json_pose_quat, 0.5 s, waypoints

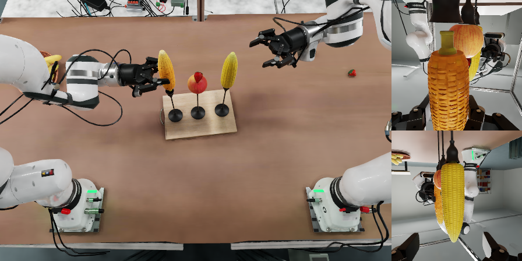R 431 -180 369, -40 92 -1, -92 -40 -1, 89. L 368 123 353, -14 -97 20, 99 -15 -2, 53. Camera -102 16 1030, 36 2 -93, 0 -100 -2
{"right": {"position": [0.431, -0.180, 0.369], "rotation": [0.387, -0.597, 0.389, 0.586], "gripper": 0.089}, "left": {"position": [0.368, 0.123, 0.353], "rotation": [0.503, 0.474, 0.417, -0.591], "gripper": 0.053}}

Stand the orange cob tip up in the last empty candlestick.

{"right": {"rotation": [0.386, -0.596, 0.389, 0.587]}, "left": {"position": [0.367, 0.125, 0.350], "rotation": [0.503, 0.479, 0.411, -0.591], "gripper": 0.012}}
